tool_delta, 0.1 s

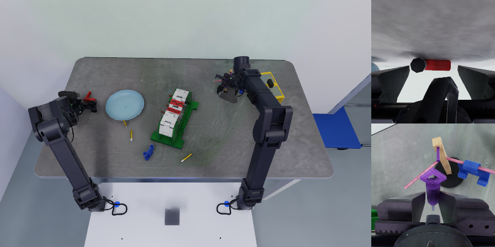R 223 767 700, -11 81 58, 94 28 -20, 19. L -507 905 685, 12 48 87, -99 3 12, 82. Camera 928, 2 85 52, 100 -2 0

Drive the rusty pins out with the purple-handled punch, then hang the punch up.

R504507507498500499487 L500500500500500500501
